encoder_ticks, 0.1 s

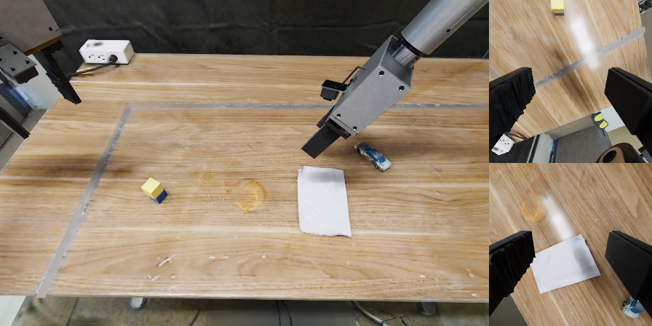R joints 81 61 -48 -80 145 59 -8, 625 -139 127, 3 36 -93, 85 -49 -17, 72. L joints -51 57 -43 -88 -106 137 26, 592 285 210, 0 0 -100, -88 48 0, 72. Base. Head 0 54. Camera 338 -3 437, 59 0 -81, 1 -100 1
2968,2736,1505,1140,3699,2723,1959,72,1470,2699,1563,1047,845,3612,2344,72,0,0,2048,2048,2668

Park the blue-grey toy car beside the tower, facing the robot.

2940,2737,1412,1195,3653,2800,2069,72,1470,2699,1563,1047,845,3612,2345,72,0,0,2048,2048,2668
